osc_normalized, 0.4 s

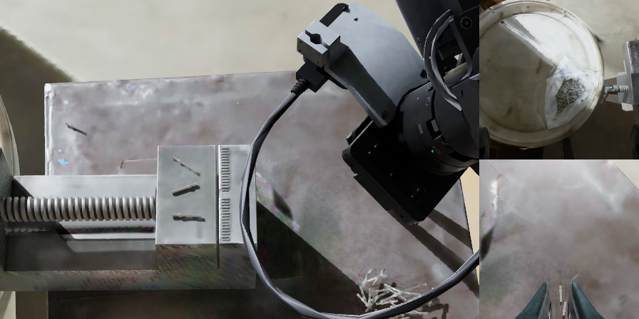R 355 -99 30, 26 31 -92, 77 -64 0, 15. L 273 348 310, 49 -2 -87, -2 -100 1, 98. Camera -2 -1 707, 47 -1 -88, 0 -100 1

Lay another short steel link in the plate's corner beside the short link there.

[-0.012, 0.003, -0.043, -0.006, -0.009, 0.005, 0.67, 0.000, 0.000, 0.000, 0.000, 0.000, 0.000, -1.00]
